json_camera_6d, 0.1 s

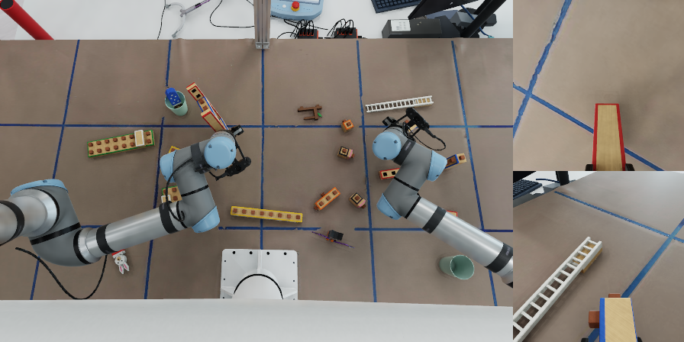R 539 -151 1095, 57 -25 79, 62 76 -20, 43. L -109 -121 1028, -7 -25 96, -85 52 7, 32. Camera 1103, -2 -24 -97
{"right": {"position": [0.539, -0.151, 1.095], "rotation": [0.549, -0.596, -0.586, 0.616, 0.763, -0.198], "gripper": 0.043}, "left": {"position": [-0.109, -0.121, 1.028], "rotation": [0.514, 0.819, 0.256, -0.854, 0.515, 0.070], "gripper": 0.032}}

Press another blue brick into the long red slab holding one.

{"right": {"position": [0.541, -0.152, 1.094], "rotation": [0.549, -0.594, -0.588, 0.613, 0.764, -0.201], "gripper": 0.004}, "left": {"position": [-0.061, -0.106, 1.041], "rotation": [0.373, 0.847, 0.377, -0.897, 0.433, -0.084], "gripper": 0.000}}
